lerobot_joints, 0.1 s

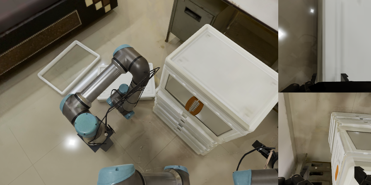R joints 44 -127 110 -96 -70 -41, 378 -371 837, 49 -1 -87, 1 100 0, 87. L joints 85 -12 127 -213 -80 41, 402 451 70, 16 16 -97, 69 69 23, 50. Camera -7 -60 1572, 31 27 -91, 66 -75 0
{"right_j1.pos": 44.2, "right_j2.pos": -126.6, "right_j3.pos": 110.3, "right_j4.pos": -95.8, "right_j5.pos": -69.8, "right_j6.pos": -40.9, "right_grip.pos": 99, "left_j1.pos": 85.1, "left_j2.pos": -12.2, "left_j3.pos": 126.9, "left_j4.pos": -213.0, "left_j5.pos": -80.1, "left_j6.pos": 40.9, "left_grip.pos": 57}

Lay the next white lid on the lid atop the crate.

{"right_j1.pos": 44.2, "right_j2.pos": -126.6, "right_j3.pos": 110.3, "right_j4.pos": -95.8, "right_j5.pos": -69.8, "right_j6.pos": -40.9, "right_grip.pos": 99, "left_j1.pos": 85.3, "left_j2.pos": -11.0, "left_j3.pos": 125.9, "left_j4.pos": -213.2, "left_j5.pos": -80.2, "left_j6.pos": 41.1, "left_grip.pos": 56}
